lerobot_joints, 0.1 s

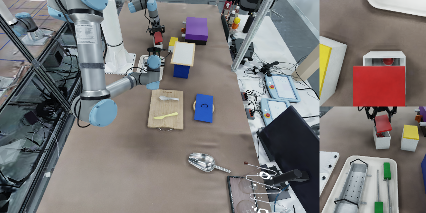R joints 34 -84 104 -20 127 -4, 323 -197 176, -7 70 -71, 100 9 -1, 45. L joints -20 -105 -121 -81 -93 5, 315 265 111, 14 16 -98, -97 -17 -17, 70. Camera 419 -1121 994, -3 57 -82, 100 7 1
{"right_j1.pos": 34.2, "right_j2.pos": -84.0, "right_j3.pos": 103.7, "right_j4.pos": -19.9, "right_j5.pos": 127.0, "right_j6.pos": -4.1, "right_grip.pos": 51, "left_j1.pos": -20.2, "left_j2.pos": -105.0, "left_j3.pos": -121.4, "left_j4.pos": -80.8, "left_j5.pos": -93.3, "left_j6.pos": 4.7, "left_grip.pos": 80}

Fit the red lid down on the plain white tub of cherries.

{"right_j1.pos": 34.2, "right_j2.pos": -84.0, "right_j3.pos": 103.7, "right_j4.pos": -19.9, "right_j5.pos": 127.0, "right_j6.pos": -4.1, "right_grip.pos": 51, "left_j1.pos": -19.7, "left_j2.pos": -105.4, "left_j3.pos": -121.4, "left_j4.pos": -80.5, "left_j5.pos": -92.9, "left_j6.pos": 4.0, "left_grip.pos": 34}
